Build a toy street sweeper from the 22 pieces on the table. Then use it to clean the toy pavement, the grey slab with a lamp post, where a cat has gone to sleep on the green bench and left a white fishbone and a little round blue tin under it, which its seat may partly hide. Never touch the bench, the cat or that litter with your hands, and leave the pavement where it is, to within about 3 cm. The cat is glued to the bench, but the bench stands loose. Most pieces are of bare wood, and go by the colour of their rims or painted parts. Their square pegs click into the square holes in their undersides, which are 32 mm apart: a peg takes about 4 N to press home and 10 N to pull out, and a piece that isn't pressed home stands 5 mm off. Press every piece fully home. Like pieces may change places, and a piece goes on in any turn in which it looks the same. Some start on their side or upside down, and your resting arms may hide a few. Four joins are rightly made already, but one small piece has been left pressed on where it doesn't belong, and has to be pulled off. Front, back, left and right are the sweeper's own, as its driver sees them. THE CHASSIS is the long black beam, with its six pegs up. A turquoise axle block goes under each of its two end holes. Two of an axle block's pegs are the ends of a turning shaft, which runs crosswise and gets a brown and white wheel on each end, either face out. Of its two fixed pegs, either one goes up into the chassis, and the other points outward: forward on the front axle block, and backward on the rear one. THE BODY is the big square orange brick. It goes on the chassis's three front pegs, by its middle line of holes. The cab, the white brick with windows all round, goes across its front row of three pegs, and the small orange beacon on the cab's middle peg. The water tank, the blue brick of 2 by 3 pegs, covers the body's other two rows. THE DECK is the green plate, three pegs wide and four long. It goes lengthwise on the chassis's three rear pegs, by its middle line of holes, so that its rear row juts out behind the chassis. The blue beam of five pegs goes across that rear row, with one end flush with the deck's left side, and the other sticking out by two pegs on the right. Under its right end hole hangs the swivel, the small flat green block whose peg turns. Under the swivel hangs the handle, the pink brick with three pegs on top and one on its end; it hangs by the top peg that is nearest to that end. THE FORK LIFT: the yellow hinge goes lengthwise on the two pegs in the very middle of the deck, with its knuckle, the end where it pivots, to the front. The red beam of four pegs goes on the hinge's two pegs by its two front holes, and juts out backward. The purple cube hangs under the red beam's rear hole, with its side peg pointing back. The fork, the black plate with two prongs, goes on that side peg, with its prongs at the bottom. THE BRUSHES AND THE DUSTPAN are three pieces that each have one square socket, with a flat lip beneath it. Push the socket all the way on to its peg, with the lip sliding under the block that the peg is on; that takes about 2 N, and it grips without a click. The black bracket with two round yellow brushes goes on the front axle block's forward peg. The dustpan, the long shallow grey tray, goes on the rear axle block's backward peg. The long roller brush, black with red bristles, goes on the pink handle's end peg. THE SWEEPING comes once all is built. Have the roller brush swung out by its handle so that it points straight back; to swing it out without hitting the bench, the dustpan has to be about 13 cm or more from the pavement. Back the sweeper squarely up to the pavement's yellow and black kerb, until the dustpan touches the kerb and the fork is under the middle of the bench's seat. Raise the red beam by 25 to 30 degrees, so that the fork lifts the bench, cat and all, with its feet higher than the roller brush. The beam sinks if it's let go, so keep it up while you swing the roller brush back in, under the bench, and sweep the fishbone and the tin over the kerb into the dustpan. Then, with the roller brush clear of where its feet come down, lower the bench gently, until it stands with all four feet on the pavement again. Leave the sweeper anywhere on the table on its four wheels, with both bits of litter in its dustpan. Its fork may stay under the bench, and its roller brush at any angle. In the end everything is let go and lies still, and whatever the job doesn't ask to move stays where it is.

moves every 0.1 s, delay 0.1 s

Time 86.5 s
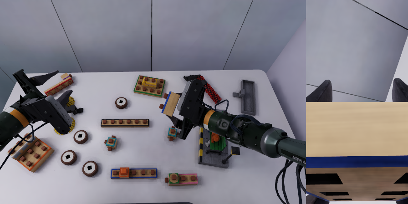C557 R514635331440550562535446577063 L437607333540519589540584464059

R475491481508483503490 L539503477500517495500
R474492480508482503490 L538504474499518495500
R474493479508481503490 L537504471499519495500
R475493480508483504490 L535505471498518496500
R474493479508483504490 L534507468498518496500
